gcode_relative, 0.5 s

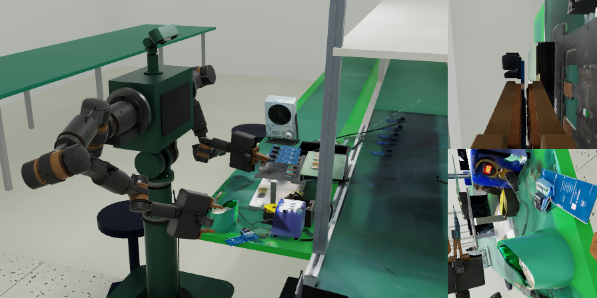R 348 -291 108, 51 76 -41, -23 -34 -91, 72. L 397 116 166, 97 -25 -6, -6 0 -100, 2. Camera 867 -1612 857, -33 88 -34, 94 35 0

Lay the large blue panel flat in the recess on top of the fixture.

T1 G91 G1 X0.0 Y0.0 Z0.0 A0.0 B0.0 C0.0 S72.0
T2 G91 G1 X0.2 Y0.6 Z-32.0 A-0.5 B3.6 C0.0 S0.0
